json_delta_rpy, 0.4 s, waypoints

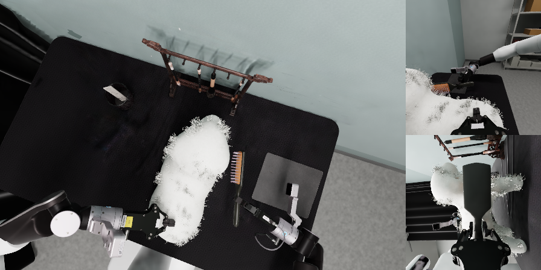R 465 -197 179, 24 97 6, -6 8 -99, 23. L 355 -23 281, 15 -90 -41, -99 -16 -1, 0. Camera 570 -37 972, 6 2 -100, 35 -94 0

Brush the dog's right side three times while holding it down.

{"right": {"position": {"x": 10.7, "y": 43.5, "z": 4.0}, "rotation": {"roll": 0.7, "pitch": 0.1, "yaw": 1.3}, "grip": 0.00}, "left": {"position": {"x": -0.7, "y": 1.8, "z": -9.0}, "rotation": {"roll": 1.2, "pitch": 1.1, "yaw": 0.4}}}
